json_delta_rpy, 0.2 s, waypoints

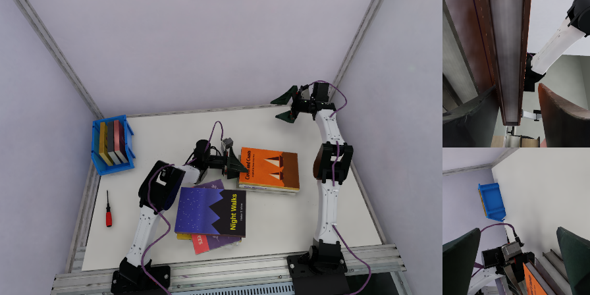R 620 -267 144, 57 73 -38, -16 -35 -92, 84. L 347 -92 92, -14 -99 -7, -2 -7 100, 39. Camera -101 14 976, 54 -2 -84, -7 -100 -2

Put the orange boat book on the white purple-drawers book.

{"right": {"position": {"x": -0.3, "y": 0.0, "z": -0.2}, "grip": 0.98}, "left": {"position": {"x": -1.9, "y": 1.9, "z": -6.7}, "rotation": {"roll": 0.8, "pitch": 1.0, "yaw": 0.3}, "grip": 0.44}}
